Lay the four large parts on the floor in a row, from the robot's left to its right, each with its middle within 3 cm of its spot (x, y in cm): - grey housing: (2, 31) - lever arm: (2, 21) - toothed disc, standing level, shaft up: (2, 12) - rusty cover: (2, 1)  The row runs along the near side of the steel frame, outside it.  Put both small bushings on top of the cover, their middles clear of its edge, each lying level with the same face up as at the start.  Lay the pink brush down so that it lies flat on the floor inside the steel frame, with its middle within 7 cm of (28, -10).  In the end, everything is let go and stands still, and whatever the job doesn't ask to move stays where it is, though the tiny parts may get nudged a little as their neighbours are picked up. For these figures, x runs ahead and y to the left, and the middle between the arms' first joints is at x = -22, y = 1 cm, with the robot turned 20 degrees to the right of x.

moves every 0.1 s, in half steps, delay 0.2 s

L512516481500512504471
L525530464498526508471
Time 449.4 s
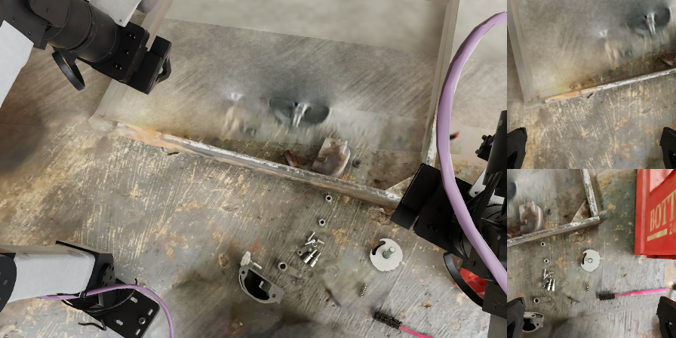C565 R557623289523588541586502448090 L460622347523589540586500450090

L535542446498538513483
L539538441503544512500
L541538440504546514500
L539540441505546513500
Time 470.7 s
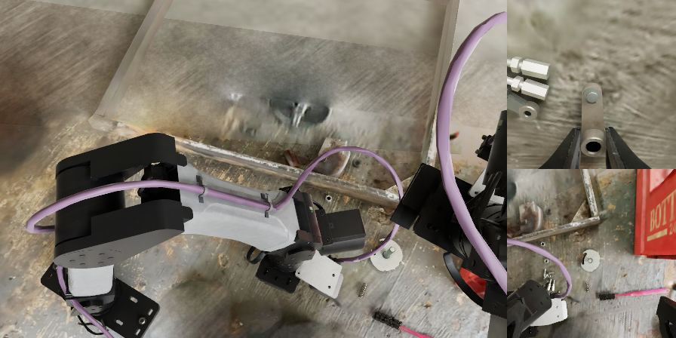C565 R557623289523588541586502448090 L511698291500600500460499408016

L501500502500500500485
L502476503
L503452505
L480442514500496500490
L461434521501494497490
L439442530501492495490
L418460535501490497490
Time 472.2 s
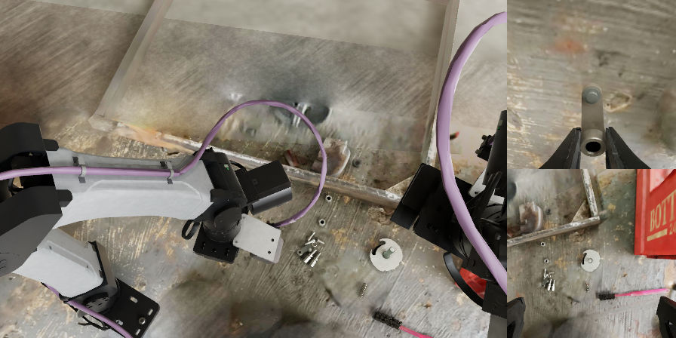C565 R557623289523588541586502448090 L484690302499600499474499404016

L418490531502500499490
L417492529502500499490
L419492528501502502490
L418492526501504502490
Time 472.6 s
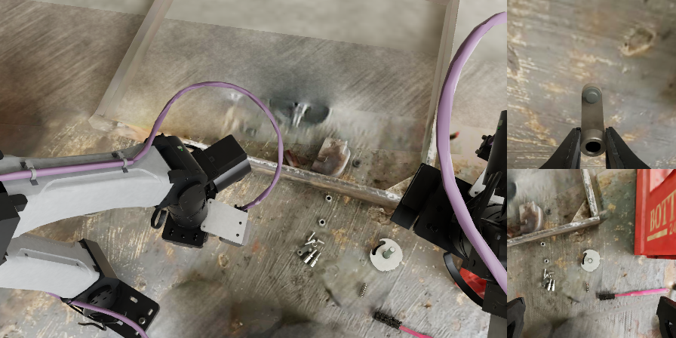C565 R557623289523588541586502448090 L472689307500600499480499402016

L418492526501504502490
L415494525501504502490
L416496523501506502490
L420500522501508502490
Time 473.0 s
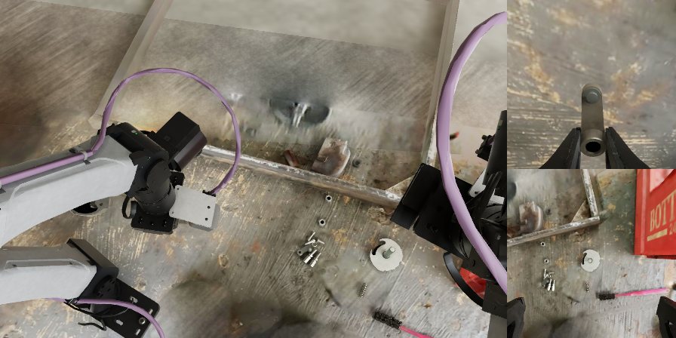C565 R557623289523588541586502448090 L457689313500600499487499401016

L444500512500510500490
L455506511500512500490
L464512510502510499490
L463516513503506501490
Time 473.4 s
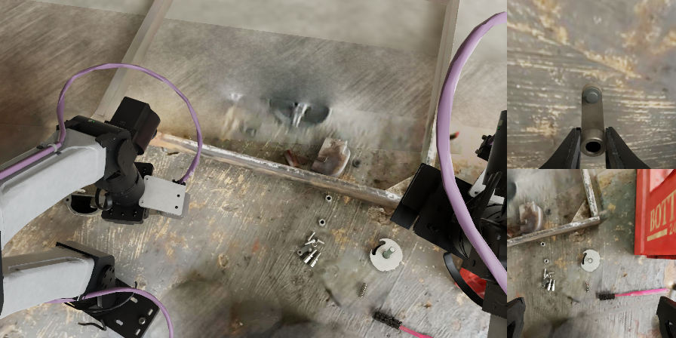C565 R557623289523588541586502448090 L447690316500600499489499401016

L472514512503506501490
L486514511503508501490
L493516509504506500490
L498518504503506501490
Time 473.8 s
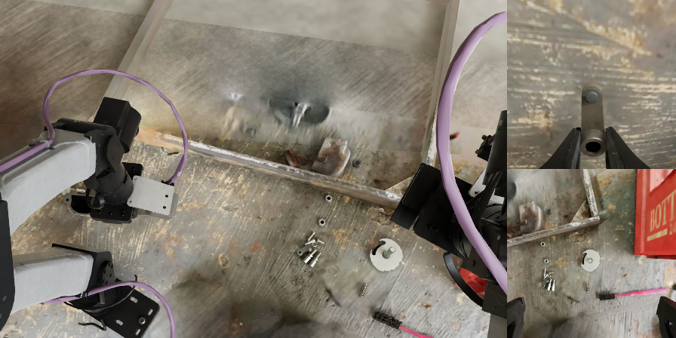C565 R557623289523588541586502448090 L442693317500600498489498401016

L499516503
L501514506
L501514506
L500512504
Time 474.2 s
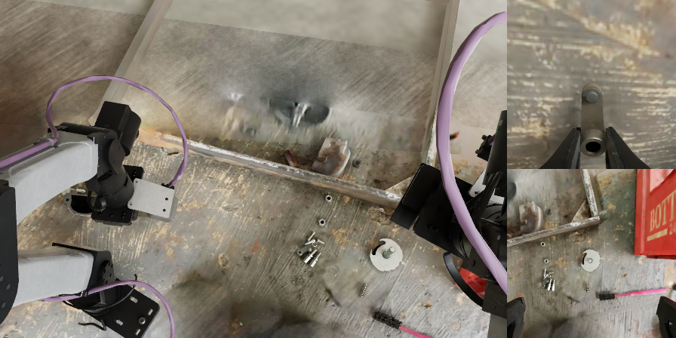C565 R557623289523588541586502448090 L442696317500600498488498401016

L500506504
L500500504
L500498504
hold
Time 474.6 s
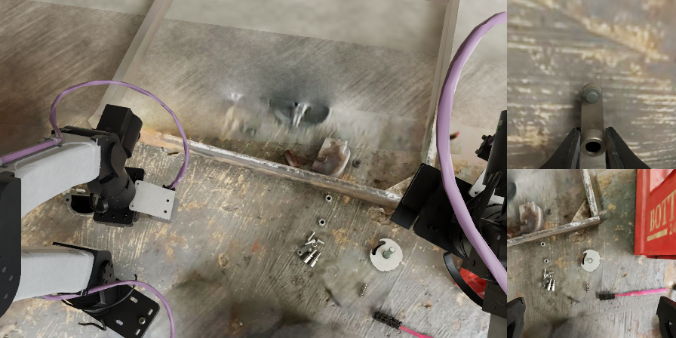C565 R557623289523588541586502448090 L442697317500600499488499401016

hold
hold
hold
R500524504495500503460 L500500500
R500550507490500506460 L499504498
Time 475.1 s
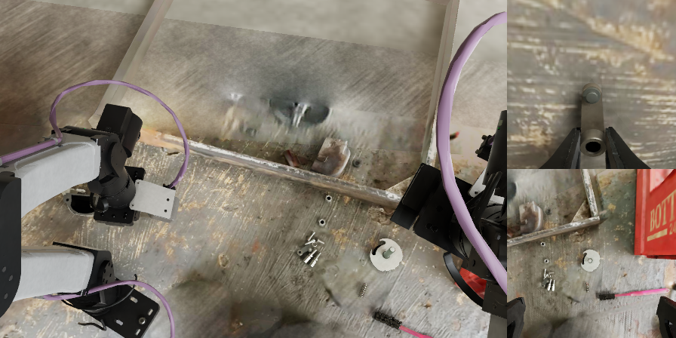C565 R557623289523588541586502448090 L442697318500600499488499401016

R500576512482500509460 L500506500
R498588515481498511475 L500506500
R500588519481498511484 L500504500502502499518
R500586519484500512500 L500502500502502499518
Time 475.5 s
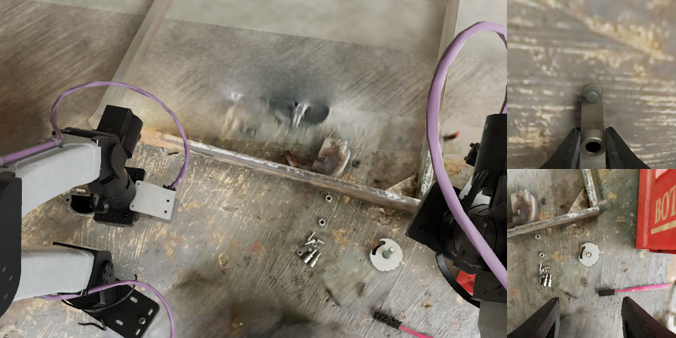C565 R557631290520592535586501448035 L442698318499600499488499401016

R501582521484500512500 L500476504502498499515
R501584521484500512500 L502448511502494499500
R501586518484500512500 L500420512502486499500
R500586516484500512500 L500402512502476499500
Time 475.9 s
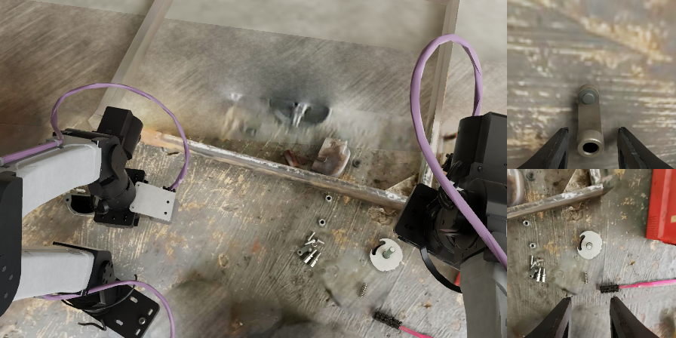C565 R557646292514596523586500449026 L442697317499600499487499401032

R500586516482500513500 L492400498496470500500
R500586516482500513500 L485404486491466501500
R499588514481500511500 L474408483490462499500
R499590510481498511500 L467408485491462501500
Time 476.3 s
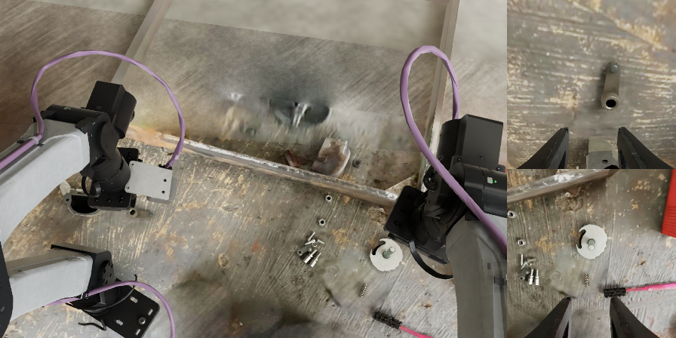C565 R557660295508599513586499449026 L443682322500600503497503400032

R498588508479498512500 L453416488493462500500
R498588508480498514500 L444424492493464500500
R505582501486498511500 L427448495493464500500
R510574494492500507500 L420464499495470499500
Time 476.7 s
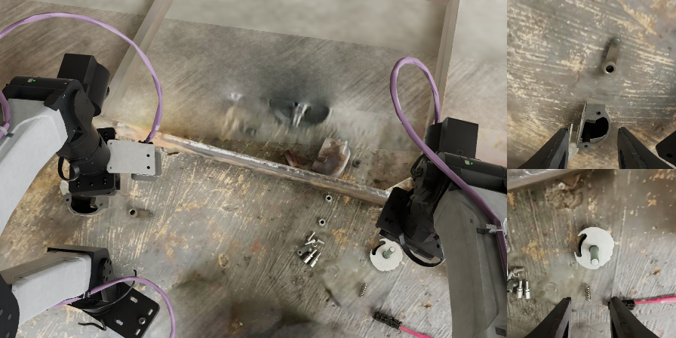C565 R557674297504600503586498449026 L436670322500600501517501402032

R508546490 L419482505495474499500
R504524495 L424488509497480499500
R500510500 L446490511500488500500
R499508494 L452488513503488501500
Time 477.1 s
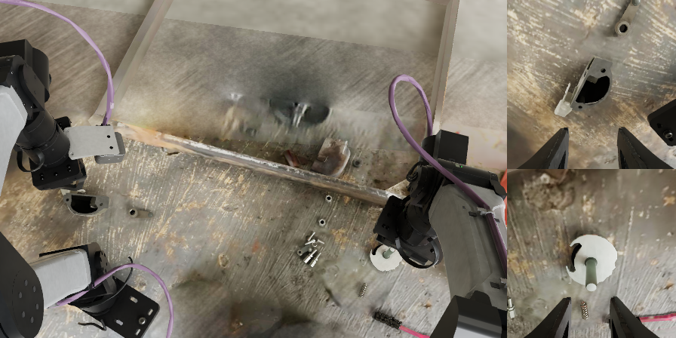C565 R558682297502600501586498448026 L423667322500600497537498407032

R497508490495498503500 L455486515504488500500
R496508489493498504500 L455486518505486501500
R497508488493498504500 L466486518505490501500
R497508488493498504500 L481496516505496501500
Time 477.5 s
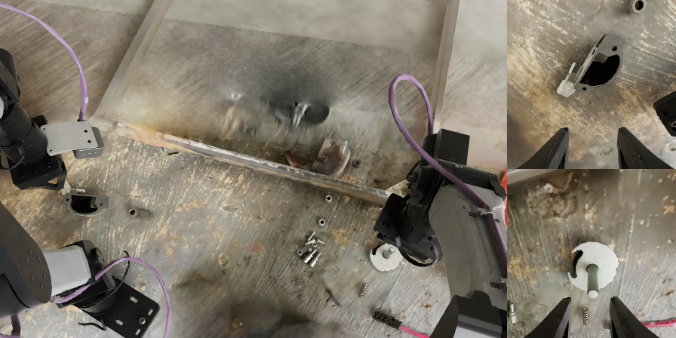C565 R559682298503600502586499448026 L416667323501600496544496410032

R497508488493498504500 L491502512
R497508488493498504500 L495508510
R497508488493498504500 L497512507
R496506489495498503500 L499518503
